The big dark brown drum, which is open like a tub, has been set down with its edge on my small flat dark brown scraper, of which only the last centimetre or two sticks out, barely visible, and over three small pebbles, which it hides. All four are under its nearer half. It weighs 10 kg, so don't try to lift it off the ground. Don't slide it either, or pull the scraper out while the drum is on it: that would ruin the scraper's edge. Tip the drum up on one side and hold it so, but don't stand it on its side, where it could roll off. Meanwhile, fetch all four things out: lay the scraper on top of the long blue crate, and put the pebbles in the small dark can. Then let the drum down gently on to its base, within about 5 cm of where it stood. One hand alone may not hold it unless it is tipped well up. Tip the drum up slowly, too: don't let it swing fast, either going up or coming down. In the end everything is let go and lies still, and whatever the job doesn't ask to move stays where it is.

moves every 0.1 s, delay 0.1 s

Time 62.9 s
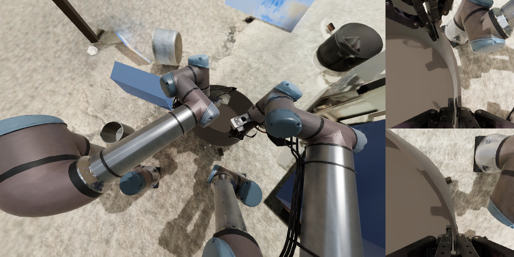C575 R542647280458586471489463408005 L510645294509585448441463428005

R503491507498500501496 L503492506497499502496
R502492506 L502494505
R502494505 L502495504
R501496504 L501497503
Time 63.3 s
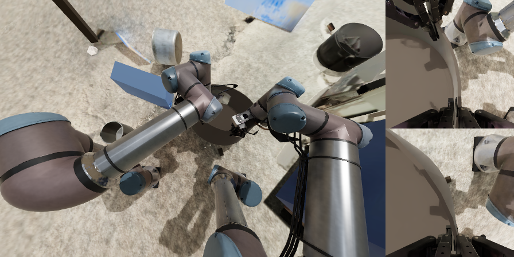C575 R542645281458585469489461408005 L511644295508584447442461429005

R501497503 L501498502
R501498502
R500498501
hold
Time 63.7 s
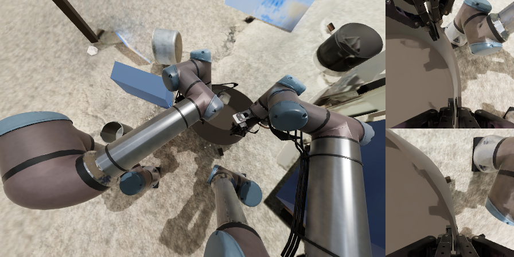C575 R543645281458585469489461409005 L511643296508584446442460429005

hold
R500498501499501501496
R500497502 L500499501499501500496
R501496503 L500498502
R501495504498500501496 L500497503498501500496
R501494505 L500496504497500501496
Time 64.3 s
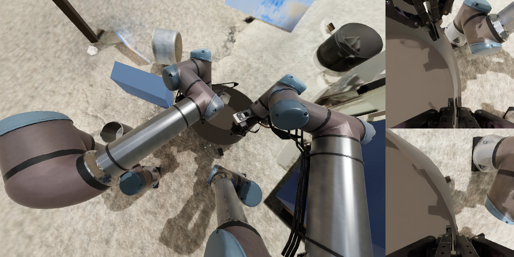C575 R543644282457584468489460409005 L511643296508584446442460429005

R501493506498500500496 L500495505497500501496
R501492507497500500496 L500494506497500501496
R502491508497500500496 L501493507496500501496
R502490509496500501496 L501492509496500501496
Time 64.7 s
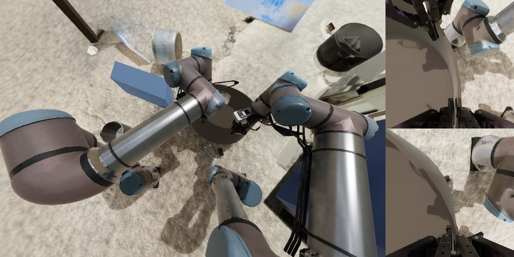C575 R543643283457584467489458410005 L511641297508583444442458430005

R503489510496500501496 L501491509496500501496
R503488511496500501496 L502490510495500501496
R503487512495500501496 L501490511495500501496
R503487512495500501496 L502490512495500501496
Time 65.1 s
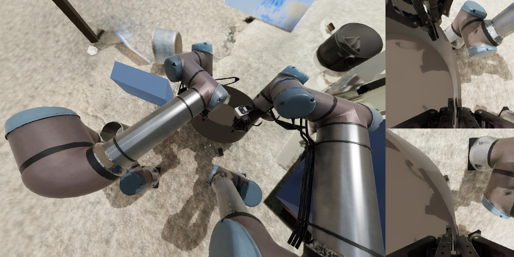C575 R543640285456582464490455411005 L512639299507581441442455432005

R503487513495500501496 L501490512495500501496
R503487513495500501496 L501490512495500501496
R503487513495500501496 L501490512495500501496
R503487513495500500496 L501490512495500501496
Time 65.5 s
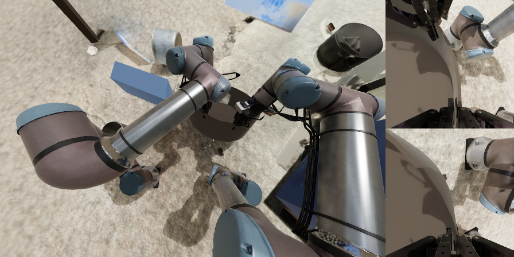C575 R544637288455580460490451413005 L512637302507578438442452434005

R503487513495500500496 L501490512495500501496
R503487513495500500496 L501490513495500501496
R503488513495500500496 L502490513495500501496
R503488514495500501496 L502490513494499501496
